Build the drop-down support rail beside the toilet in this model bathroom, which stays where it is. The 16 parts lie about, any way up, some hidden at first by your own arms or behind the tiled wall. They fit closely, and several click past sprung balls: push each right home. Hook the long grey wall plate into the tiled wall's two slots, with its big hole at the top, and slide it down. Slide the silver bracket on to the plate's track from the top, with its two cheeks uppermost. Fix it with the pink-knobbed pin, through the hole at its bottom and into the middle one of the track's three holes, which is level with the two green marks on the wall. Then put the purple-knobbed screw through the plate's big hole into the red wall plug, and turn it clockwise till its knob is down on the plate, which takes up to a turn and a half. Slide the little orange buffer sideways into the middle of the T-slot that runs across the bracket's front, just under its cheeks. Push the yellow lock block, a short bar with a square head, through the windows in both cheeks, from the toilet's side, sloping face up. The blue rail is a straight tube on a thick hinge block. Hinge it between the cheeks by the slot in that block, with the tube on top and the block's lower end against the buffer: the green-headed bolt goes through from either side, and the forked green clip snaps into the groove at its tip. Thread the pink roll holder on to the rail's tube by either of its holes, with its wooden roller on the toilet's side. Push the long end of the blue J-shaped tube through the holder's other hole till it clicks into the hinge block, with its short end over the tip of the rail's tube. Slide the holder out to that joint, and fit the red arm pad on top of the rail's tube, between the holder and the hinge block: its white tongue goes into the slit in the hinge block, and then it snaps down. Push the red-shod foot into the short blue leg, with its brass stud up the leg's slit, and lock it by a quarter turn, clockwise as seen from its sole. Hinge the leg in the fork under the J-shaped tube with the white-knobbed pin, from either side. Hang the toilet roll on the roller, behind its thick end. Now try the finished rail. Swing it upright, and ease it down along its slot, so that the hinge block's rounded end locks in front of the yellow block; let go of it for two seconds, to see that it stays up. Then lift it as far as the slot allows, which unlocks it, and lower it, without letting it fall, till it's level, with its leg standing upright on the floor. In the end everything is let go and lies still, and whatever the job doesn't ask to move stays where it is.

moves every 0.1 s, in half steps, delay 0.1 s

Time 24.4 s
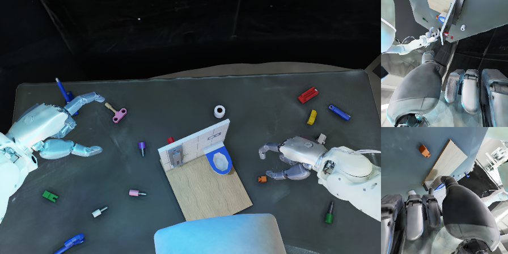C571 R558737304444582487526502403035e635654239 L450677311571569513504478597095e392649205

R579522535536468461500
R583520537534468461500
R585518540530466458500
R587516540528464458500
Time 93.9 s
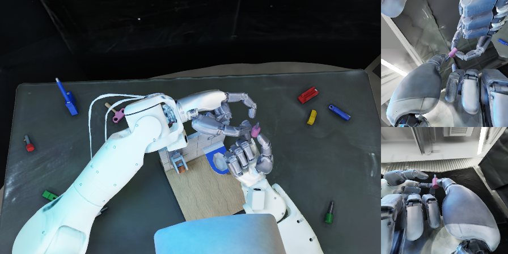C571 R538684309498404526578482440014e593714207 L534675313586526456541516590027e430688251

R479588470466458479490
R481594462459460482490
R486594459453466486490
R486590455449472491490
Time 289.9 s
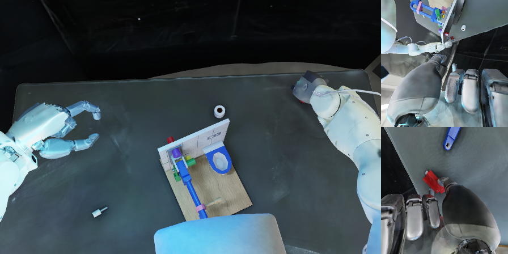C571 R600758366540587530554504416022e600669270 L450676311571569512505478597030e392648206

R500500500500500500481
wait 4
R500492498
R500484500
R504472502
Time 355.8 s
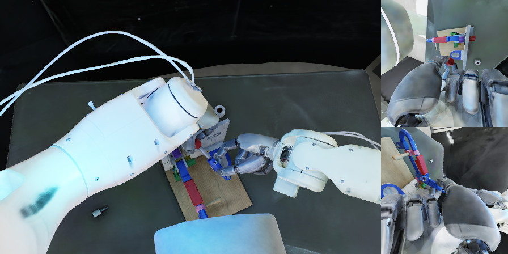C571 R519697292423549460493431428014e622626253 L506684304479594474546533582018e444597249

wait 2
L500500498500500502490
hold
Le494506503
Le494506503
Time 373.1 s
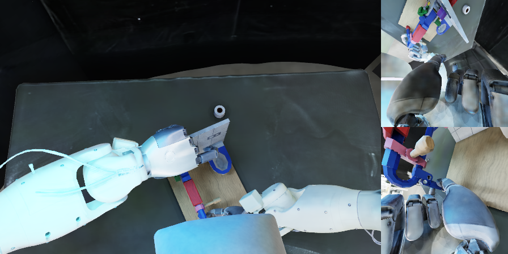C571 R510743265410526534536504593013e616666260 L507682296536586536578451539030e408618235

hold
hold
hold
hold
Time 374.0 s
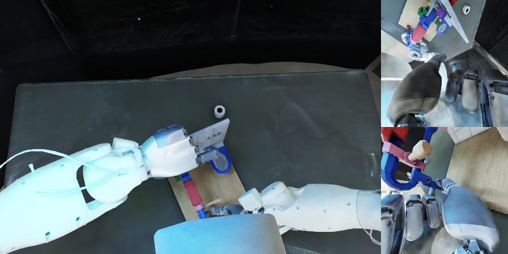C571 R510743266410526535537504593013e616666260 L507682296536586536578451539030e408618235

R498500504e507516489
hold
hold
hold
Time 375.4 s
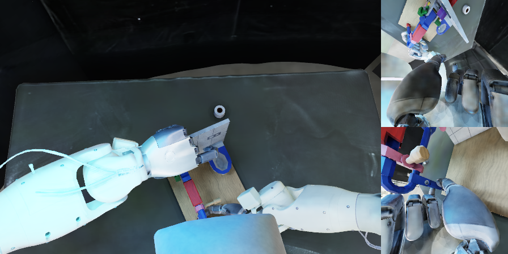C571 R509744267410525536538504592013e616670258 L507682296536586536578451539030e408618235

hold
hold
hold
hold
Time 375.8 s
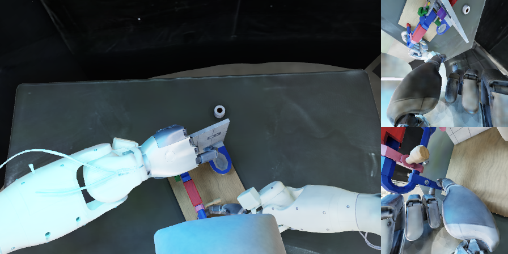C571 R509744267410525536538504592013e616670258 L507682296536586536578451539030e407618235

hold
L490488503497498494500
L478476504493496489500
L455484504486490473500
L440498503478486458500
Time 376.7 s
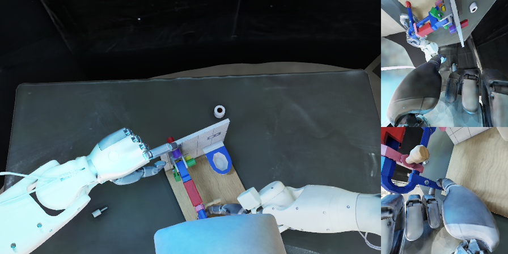C571 R509744267410525536538504592013e617670258 L486685296563573528545437564030e395638216

L408568476482470478500
L410570468483470484500
L411570462483468488500
L413572456483468492500e527544396
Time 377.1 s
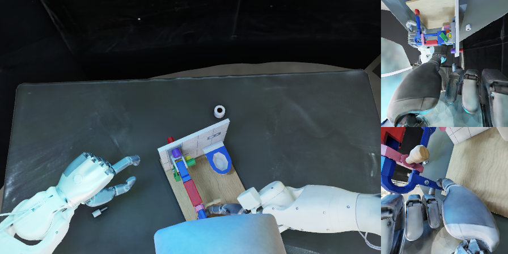C571 R509744267410525536538504592013e617670258 L466700290566568533520442579030e394657193

L416570450482470496500e526506414
L417570442480472500500
L419566437480472502500
L421564435480474504500e519464445
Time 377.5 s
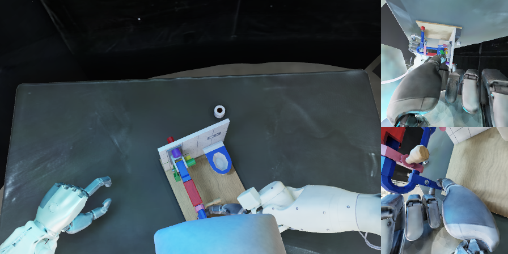C571 R509744267410525536538504592013e617670258 L449715279559571537500454589030e400661174

L422564431477474508500e511444463
L424564427475474510500
L426564429473474514500
L430566432469474515500e503450492
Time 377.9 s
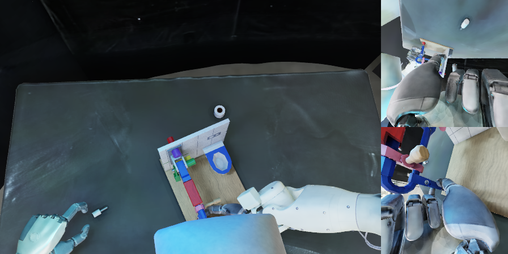C571 R509744267410525536538504592013e617670258 L432728265547581535485469594030e403654165

L456578474466478517500e468458549
L482592517464484519500
L516570548477496514500
L536544567491504509500
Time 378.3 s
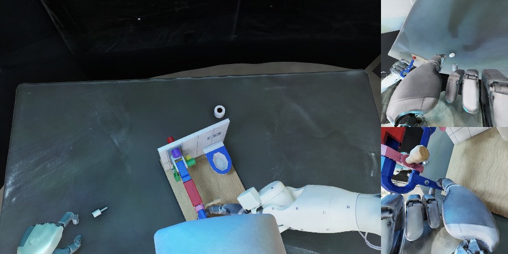C571 R509744267410525536538504592013e617670258 L425745262532593519473489596030e399649173

L532528551498506504500e472506594
L525518532e484500569
L513510511
L504502504
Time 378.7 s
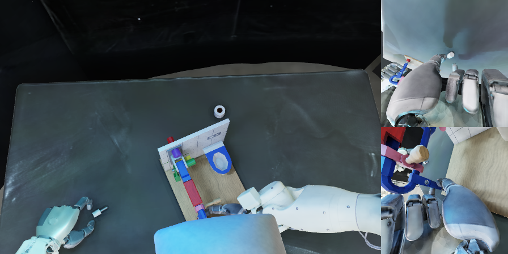C571 R509744267410525536538504592013e617670258 L431751271530594516476491597030e393651190

hold
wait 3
L502516502502492498500
L506532505504486496500
L508526503502492498500
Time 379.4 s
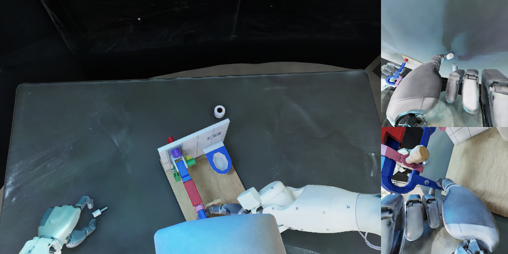C571 R509744267410525536538504592013e617670258 L431753272530593519472490595030e393651193

L506514503
L504512502
L504512502
L504508500
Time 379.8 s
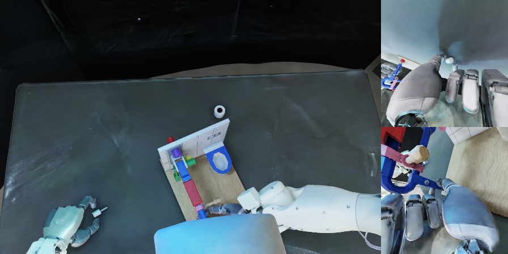C571 R509744267410525536538504592013e617670258 L432757273530593520470489595030e392652201

L502506500
hold
hold
hold
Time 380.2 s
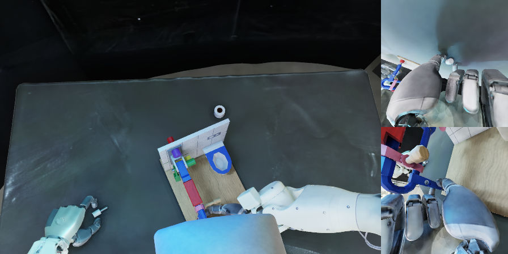C571 R509744267410525536538504592013e617670258 L432757273530593520470489595030e392652203

hold
L500502498498500500468
L500502498498500500468
L500500500500500500489
L500500500500500500489
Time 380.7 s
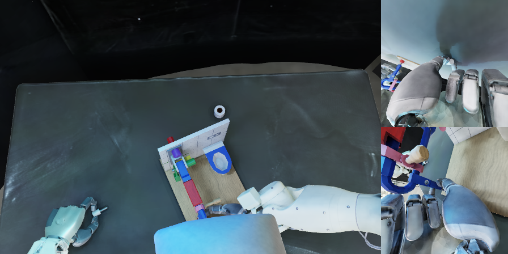C571 R509744267410525536538504592013e617670258 L432758273530593520470490595013e392652202

L500500500500500500489
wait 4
L500492500
L500484500
L500472500
L500464500
L500466502
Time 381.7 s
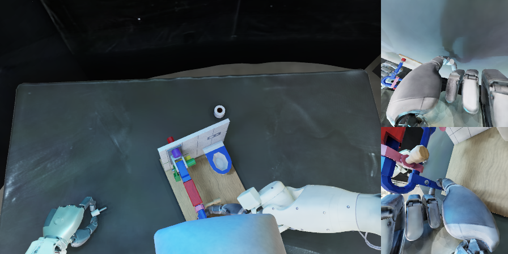C571 R509744267410525536538504592013e617670258 L432753272530593520470490595013e393652196

L500472502
L500484500
L500496500
hold
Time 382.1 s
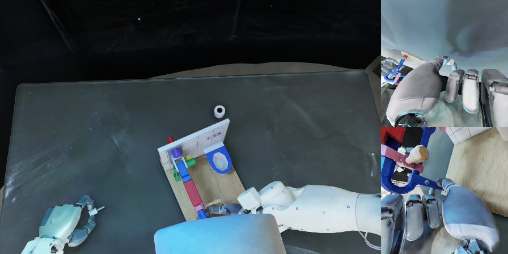C571 R509744267410525536538504592013e617670258 L432749273530593520469490595013e394651189

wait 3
L502484502498500498490
L504470504
L520466502483494488490
L536468497468492477490
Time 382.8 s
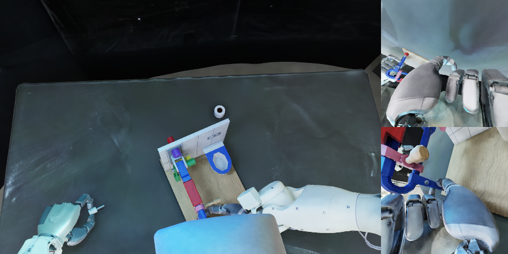C571 R509744267410525536538504592013e617670258 L434745273533593517468494595013e394651187

L553484491460494472490
L565500488456496470490
L574502484454498470490
L578502481454500470490
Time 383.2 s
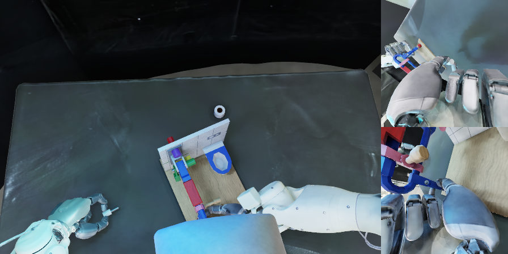C571 R509744267410525536538504592013e617670258 L446742271552585491467530589013e393651191

L584498477454502470490
L587494473452504472490
L591486474452506472490
L595480474452506474490
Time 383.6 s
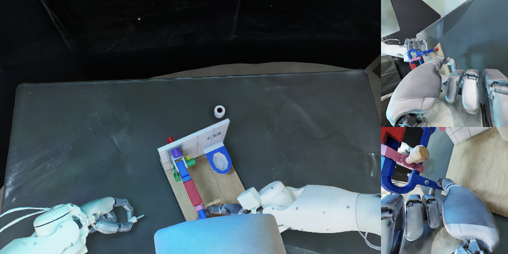C571 R509744267410525536538504592013e617670258 L464741266569563463479566572013e393651208

L600476479454508476490
L604472483458508476490
L597476490467506483490
L589484498477506488490
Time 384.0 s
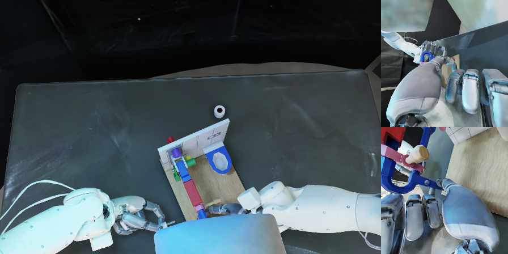C571 R509744267410525536538504592013e617670258 L485736263576534444495588547013e397651227

L562492503489504493490e524516548
L538498503e514514525
L516500501
L504500500
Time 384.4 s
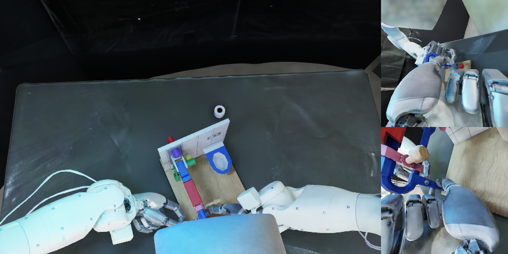C571 R509744267410525536538504592013e617670258 L496735263576526440500591541013e401654237

hold
hold
L504500500
L508500503
L506500503
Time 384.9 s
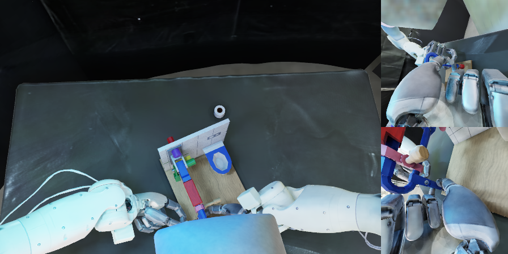C571 R509744267410525536538504592013e617670258 L497735263576526440500591540013e402654238

L504500500
hold
hold
hold
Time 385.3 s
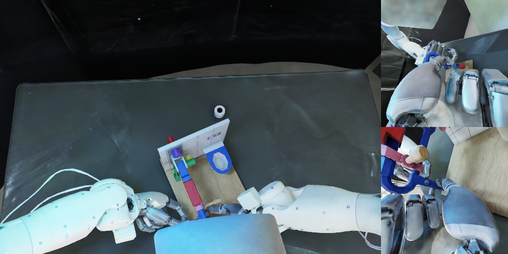C571 R509744267410525536538504592013e617670258 L498735264576526440500591541013e402654238

hold
L502500502
L506500503
L506500503
L506500503500500498490
L504500502
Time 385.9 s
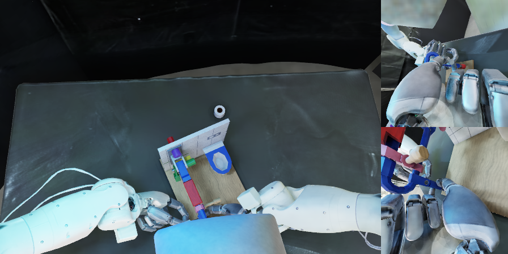C571 R509744267410525536538504592013e617670258 L499735264576526440500591540013e403654239

hold
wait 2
L502498500500504496490
L500498502503508494490
L500500500502506498490
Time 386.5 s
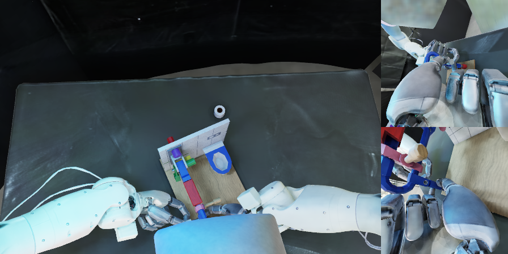C571 R509744267410525536538504592013e617670258 L499734264575525439503591541013e403654240

hold
hold
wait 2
L502500502
L504500502
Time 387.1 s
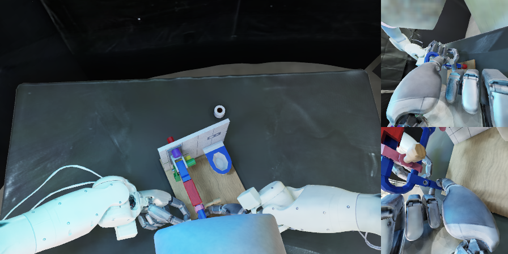C571 R509744267410525536538504592013e617670258 L499734264574525438504591541013e404655240

L506500503
L508500503
L506498503
hold
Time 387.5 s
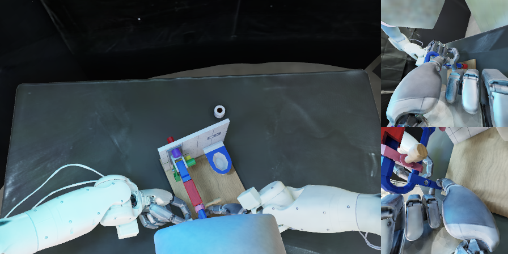C571 R509744267410525536538504592013e617670258 L500735265574525438504591541013e404655241

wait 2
L506498503
L510500503
L512500503
L512500505
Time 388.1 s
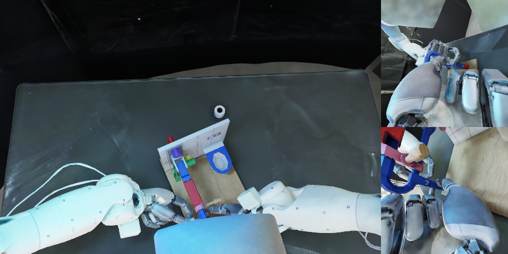C571 R509744267410525536538504592013e617670258 L501735265574525438504591541013e405655242

L512500505
L512500505
L511498507
L511498507
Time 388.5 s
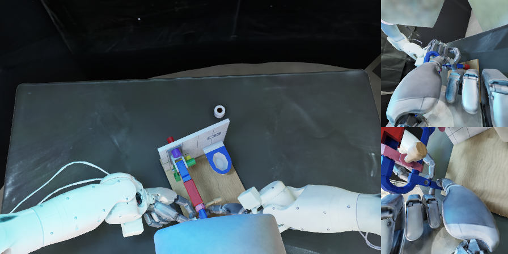C571 R509744268410525536538504592013e617670258 L503735266574525437504591541013e406655244

L509498507
L507498507
L507498507
L507498507
R496500498 L507498507
R496500498 L507498507
R496500498 L507498507
R496500498 L507498507
R496500498 L505498507
R496500498 L505498507
R496500498 L505498507
R490502495 L504498504
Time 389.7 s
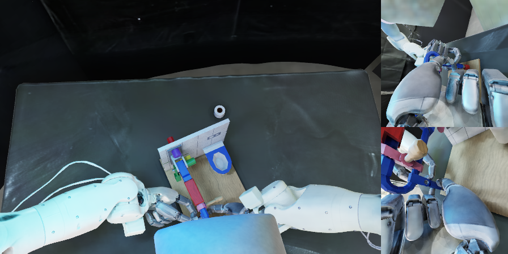C571 R510744268410525536538504592013e617670257 L504735266574525437504591541013e406656244

R490502495 L504498504
R489500493e494504503 L504498504
R493500493 L502498504
hold
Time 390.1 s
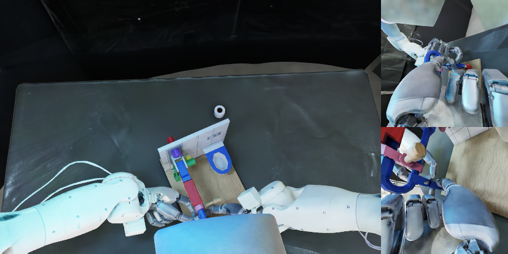C571 R509744267410525536538504592013e617670258 L504735266574525437504591541013e407656245

hold
R500502498498500498519 L500500502500498500518
R500502498498500498519 L500500502500498500518
R500500498500500500515 L500500502500500500514
